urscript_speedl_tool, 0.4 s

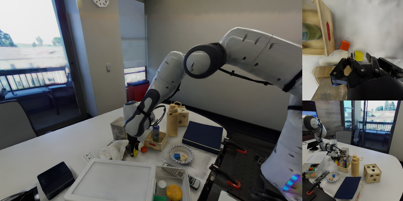R -119 598 637, 1 100 0, -40 1 -92, 57. Camera 625, -1 36 93, 100 2 0

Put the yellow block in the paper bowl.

speedl(in_tool([0.000, 0.001, 0.000, 0.00, 0.01, 0.01]), a=5)
rq_move(198)
